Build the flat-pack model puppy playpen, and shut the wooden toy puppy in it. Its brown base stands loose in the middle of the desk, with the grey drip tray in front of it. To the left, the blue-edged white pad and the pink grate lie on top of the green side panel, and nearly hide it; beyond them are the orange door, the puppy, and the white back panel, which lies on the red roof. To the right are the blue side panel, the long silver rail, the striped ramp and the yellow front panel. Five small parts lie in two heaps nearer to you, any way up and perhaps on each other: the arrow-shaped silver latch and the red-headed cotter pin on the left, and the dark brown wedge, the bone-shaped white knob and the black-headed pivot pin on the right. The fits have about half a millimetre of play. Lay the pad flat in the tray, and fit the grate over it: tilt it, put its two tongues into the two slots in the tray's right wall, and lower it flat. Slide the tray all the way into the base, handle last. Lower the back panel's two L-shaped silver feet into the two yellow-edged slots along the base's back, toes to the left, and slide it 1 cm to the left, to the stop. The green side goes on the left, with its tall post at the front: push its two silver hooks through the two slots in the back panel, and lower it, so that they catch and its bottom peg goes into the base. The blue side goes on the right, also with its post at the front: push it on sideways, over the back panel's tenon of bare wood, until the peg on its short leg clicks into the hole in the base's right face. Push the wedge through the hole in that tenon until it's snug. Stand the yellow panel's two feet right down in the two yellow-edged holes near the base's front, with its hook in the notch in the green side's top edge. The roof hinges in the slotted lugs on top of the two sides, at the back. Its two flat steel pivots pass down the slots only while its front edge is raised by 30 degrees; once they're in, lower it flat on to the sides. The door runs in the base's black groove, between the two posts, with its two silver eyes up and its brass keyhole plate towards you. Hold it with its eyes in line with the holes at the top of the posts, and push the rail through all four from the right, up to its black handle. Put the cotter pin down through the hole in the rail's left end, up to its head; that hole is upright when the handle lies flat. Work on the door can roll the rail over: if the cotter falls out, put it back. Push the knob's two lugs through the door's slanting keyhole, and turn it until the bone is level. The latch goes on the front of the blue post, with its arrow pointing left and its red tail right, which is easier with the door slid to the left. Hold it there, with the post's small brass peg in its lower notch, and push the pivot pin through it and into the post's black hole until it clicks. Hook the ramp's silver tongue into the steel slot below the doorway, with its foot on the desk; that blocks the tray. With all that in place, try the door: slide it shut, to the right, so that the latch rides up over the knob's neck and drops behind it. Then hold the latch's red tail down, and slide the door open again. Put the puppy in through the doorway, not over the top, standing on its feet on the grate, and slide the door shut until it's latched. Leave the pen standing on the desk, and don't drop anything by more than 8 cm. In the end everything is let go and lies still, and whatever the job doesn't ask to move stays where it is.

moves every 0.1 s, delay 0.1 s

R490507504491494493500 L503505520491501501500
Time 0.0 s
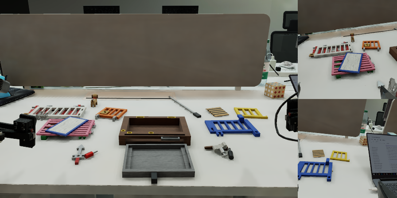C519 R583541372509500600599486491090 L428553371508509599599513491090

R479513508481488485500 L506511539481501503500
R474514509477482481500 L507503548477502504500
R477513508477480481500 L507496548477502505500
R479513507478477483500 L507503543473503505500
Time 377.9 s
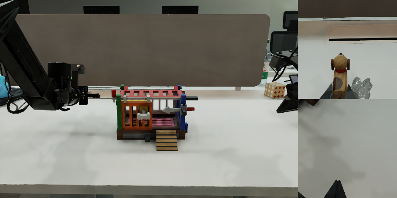C519 R573552386464578551582501557000 L440569454506532595600501493016

L499482478
L500485477
L499488469
L499483464
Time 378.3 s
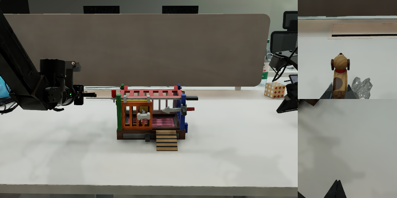C519 R573552386464578551582501557000 L439565443505532594600501494016

L500484478
L500487477501499498490
L501489470
L502486464
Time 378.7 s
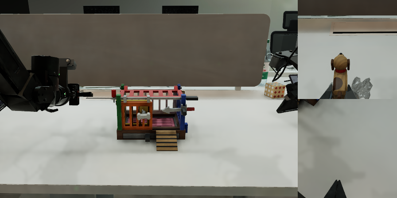C519 R573552386464578551582501557000 L440561432505532595600501494016

L502491476
L503493476
L505493469500499500490
L506489463
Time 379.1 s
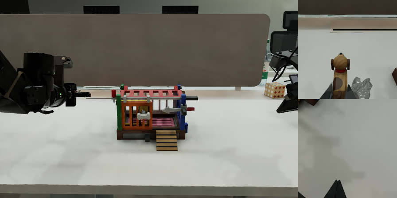C519 R573552386464578551582501557000 L441558422505532595600500494016

L504493476
L506496477
L509496470500498499490
L513494464
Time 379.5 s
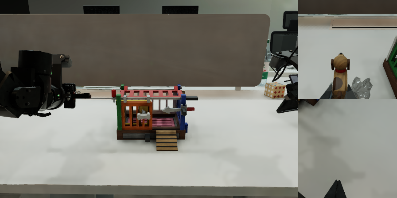C519 R573552386464578551582501557000 L443555411504531595600501495016

L507496477
L509499478
L515500474501498500490
L520499468
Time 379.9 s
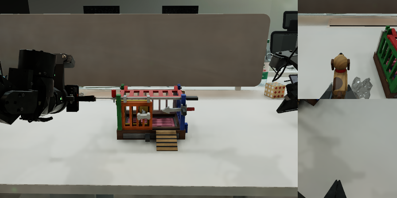C519 R573552386464578551582501557000 L450553399504530595600501495016

L511499479
L514501483501497499490
L522505481
L529506478501498499490
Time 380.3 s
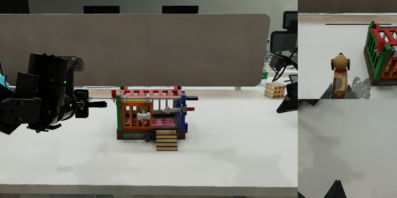C519 R573552386464578551582501557000 L457553391504529596600502496016

L516502486502497499490
L518502491502497498490
L526504491503498498490
L534507489503499498490
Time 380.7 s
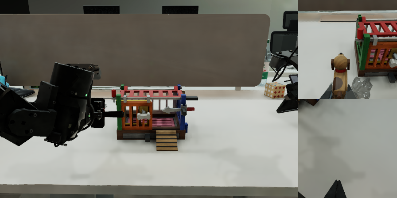C519 R573552386464578551582501557000 L467556385503528596600503497016

L521502494503498497490
L522502498503497497490
L528505500503497498490
L536509499502499498490
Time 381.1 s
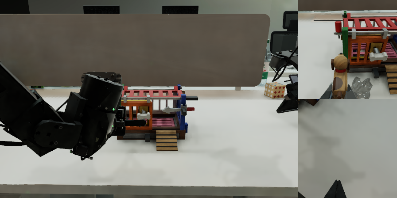C519 R573552386464578551582501557000 L476559383502526596600503497016

L522504500502499497490
L522504502502498497490
L527507504502498498490
L535511504502499498490
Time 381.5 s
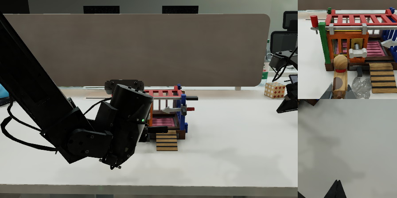C519 R573552386464578551582501557000 L489563384502525597600502497016

L522507503
L521506505502498498490
L527508507502498498490
L532512507
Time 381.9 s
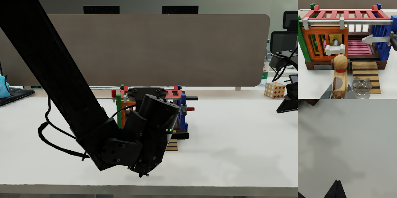C519 R573552386464578551582501557000 L498566386502523597600502498016

L528511512
L521509516
L513505512
L506503513
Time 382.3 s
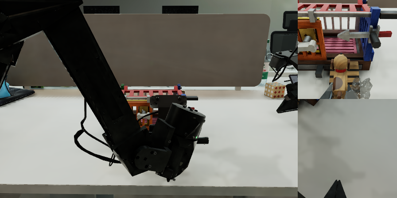C519 R573552386464578551582501557000 L509572391501523597600501498016

L503501515
L503502515499500500490
L502501510
L501501507
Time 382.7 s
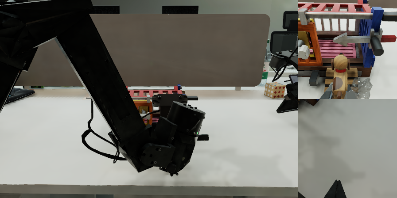C519 R573552386464578551582501557000 L510573396501523597600500499016

L501502507
L501501508
L501500509499501500490
L501499508
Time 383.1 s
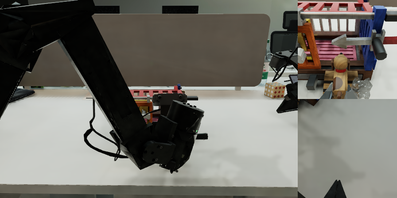C519 R573552386464578551582501557000 L510573399501524597600501499016

L501500508
L501501505
L501501502
hold
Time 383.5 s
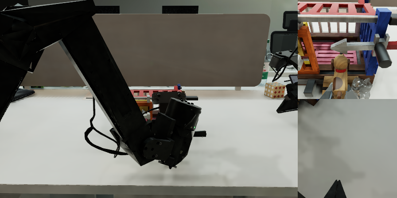C519 R573552386464578551582501557000 L510573401501524597600501499016

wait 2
L501499510499500500490
L502500520498500500490
L501501526
L500503526
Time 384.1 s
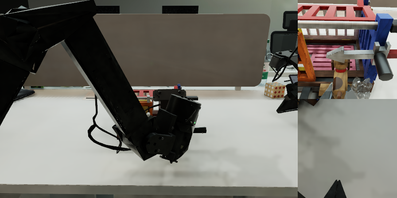C519 R573552386464578551582501557000 L511573406502525597600500498016

L501502522502501501490
L501501519506501500490
L502499517510501500490
L502496515512500499490
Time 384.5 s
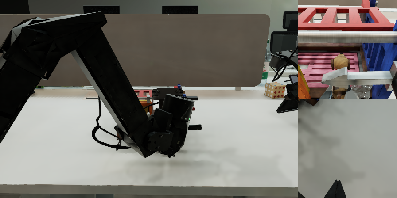C519 R573552386464578551582501557000 L510575414501522598600501498016

L501495511510500499490
L501498507503500499490
L501500506497500499490
L501501504496500499490
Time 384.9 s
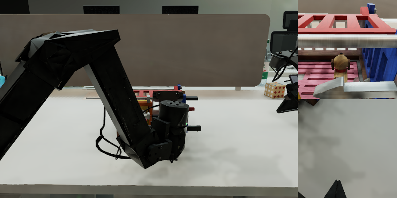C519 R573552386464578551582501557000 L511575418501513599600502499016

L500503503494501499490
L500505502491501499490
L501504502491500499490
L500504502493500499490
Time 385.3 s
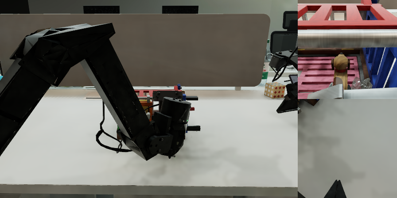C519 R573552386464578551582501557000 L511578419502523597600502498016

L499502501496500499490
hold
hold
hold
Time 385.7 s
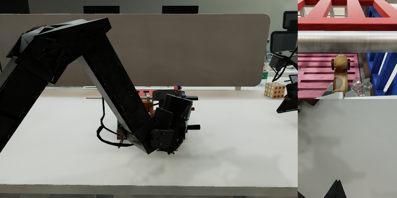C519 R573552386464578551582501557000 L511578419502527596600501498016

hold
hold
hold
hold
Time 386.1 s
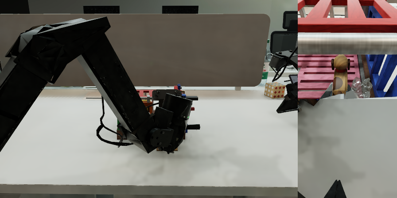C519 R573552386464578551582501557000 L511578419502527596600501498016

hold
L500499500500500500514
L500499500500500500506
L501498494
L501496489
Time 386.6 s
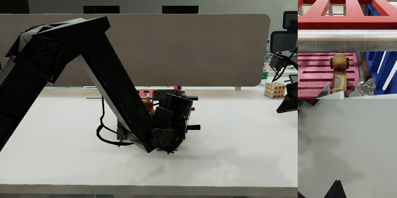C519 R573552386464578551582501557000 L511578419502528596600501497023

L499495478
L499495470
L498493465
L497492463
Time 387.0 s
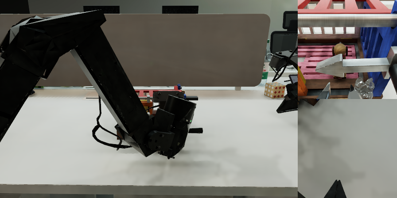C519 R573552386464578551582501557000 L511577412503528596600501497022

L491487465500499499500
L486483468499499500500
L485482474
L475479476498500501495
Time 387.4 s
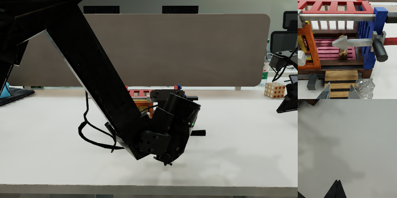C519 R573552386464578551582501557000 L509571397504529596600500496022

L467476474496503502495
L464476484495504502491
L465484493495504502493
L467491498495504503500
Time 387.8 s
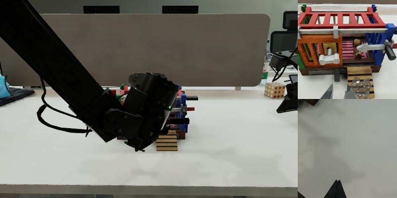C519 R573552386464578551582501557000 L497561389507533594600500492013

L471497510495506503500
L475502520495506503500
L478504522495506503500
L489503513497505502500
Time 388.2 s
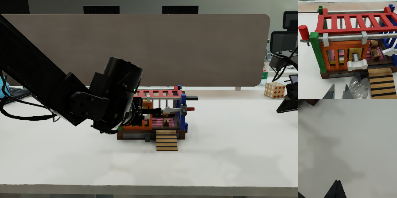C519 R573552386464578551582501557000 L486559392511538592599500488011

L497506512498504502489
L501509514499503501489
L501508516
L502503514
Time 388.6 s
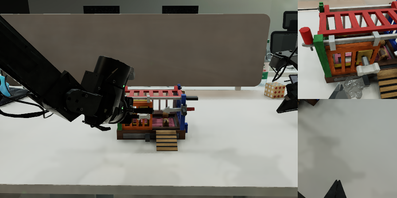C519 R573552386464578551582501557000 L483562398514542590599501484000

L503502512501502500500
L502502510
L502502509
L502502509
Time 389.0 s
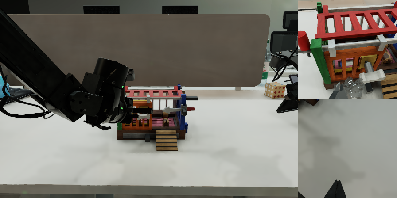C519 R573552386464578551582501557000 L483563402516542589598500482000

L502502509
L502501508
L502500505
L502500503
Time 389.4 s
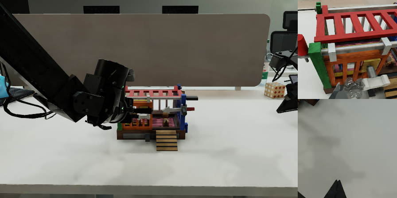C519 R573552386464578551582501557000 L483564404516542589598500482000

L501500502
L501499502
L501499502
L501499502
hold
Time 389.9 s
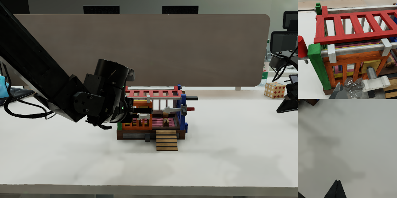C519 R573552386464578551582501557000 L483564405516542589598500482000

hold
hold
hold
L500503509
L500505517
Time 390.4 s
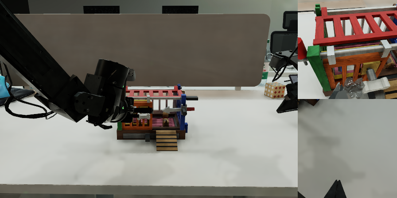C519 R573552386464578551582501557000 L483564405516541590598501482000

L499506518
L500504515
L507502509
L513501505
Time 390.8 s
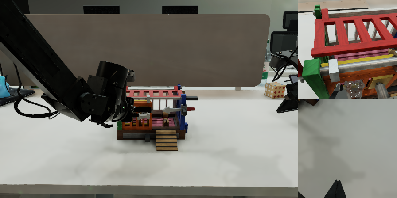C519 R573552386464578551582501557000 L482566412516541590598501482000

L520501501
L523501499
L525500498
L523501499
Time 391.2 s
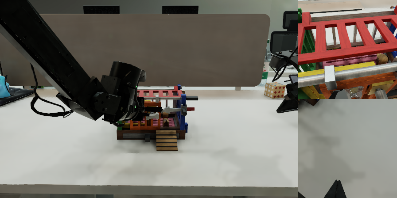C519 R573552386464578551582501557000 L490566413517541590598501481000

L514501499
L511501499
L511500499
L512501499
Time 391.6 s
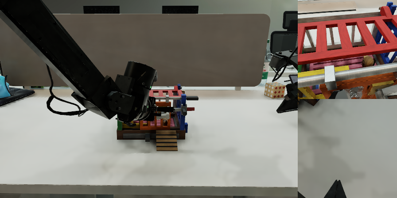C519 R573552386464578551582501557000 L496566413516541590598501481000

L508500499
L506501499
L506500499499499499500
L506500498
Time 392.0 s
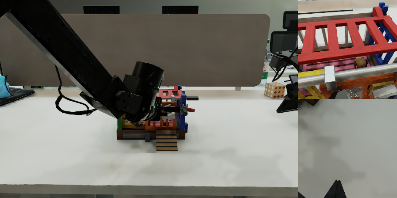C519 R573552386464578551582501557000 L500566413516541590598501482000

L506500498
L507501499
L506501499
L502501499
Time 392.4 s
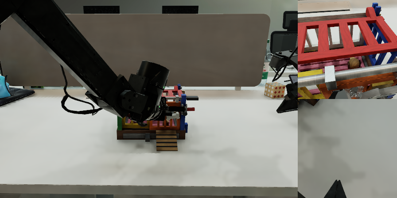C519 R573552386464578551582501557000 L503566413517541590598501482000

hold
hold
hold
L498499491
L496497484
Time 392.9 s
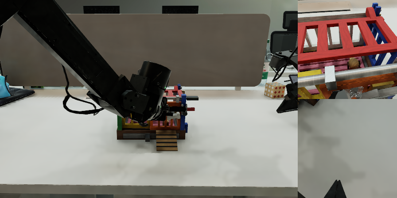C519 R573552386464578551582501557000 L503566413516541590598500482000

L490492473499500502500
L483488467498500503500
L464489473494502509500
L446493481490504514500
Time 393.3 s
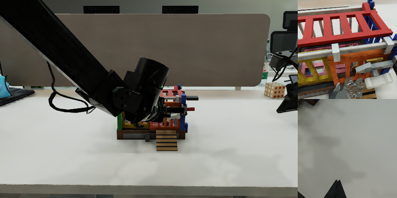C519 R573552386464578551582501557000 L500563403517544588598502480000

L437497485486507517500
L439499483484510518500
L441501480482513516500
L441501479480515513500
